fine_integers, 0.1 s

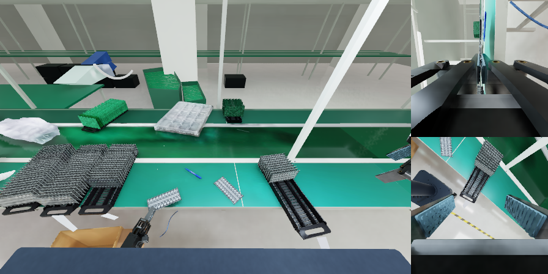R 353 -494 438, 30 0 -95, 62 -76 20, 84. L 406 265 32, 96 -29 0, 1 0 -100, 2. Base. Camera 107 1 750, 77 0 -63, 0 -100 0
35307,-49445,43845,28138,10480,4360,8440,40598,26450,3194,-10483,14208,-14222,190,0,0,0

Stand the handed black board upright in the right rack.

35309,-49436,43840,28137,10480,4361,8440,40588,26488,6706,-10483,14208,-14222,0,0,1,2
